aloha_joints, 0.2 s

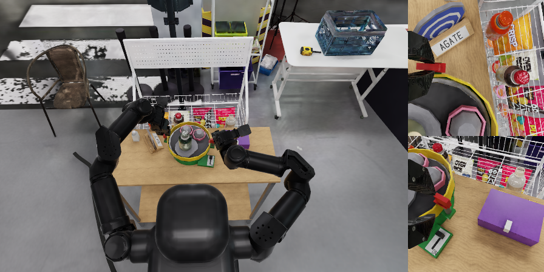R joints -79 -46 81 -124 -161 -56 -75, 527 -112 274, 47 12 -88, -81 -33 -48, 30. L joints 75 158 66 -53 151 63 42, 601 160 233, 25 -2 -97, -15 -99 -1, 10. Camera -147 -31 1361, 54 -1 -84, -2 -100 1
[1.316, 2.763, 1.155, -0.933, 2.636, 1.096, 0.729, 0.11, -1.373, -0.796, 1.415, -2.159, -2.804, -0.981, -1.304, 0.32]

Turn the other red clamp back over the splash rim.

[1.316, 2.763, 1.155, -0.933, 2.636, 1.096, 0.729, 0.08, -1.359, -0.885, 1.440, -2.213, -2.784, -0.812, -1.229, 0.32]
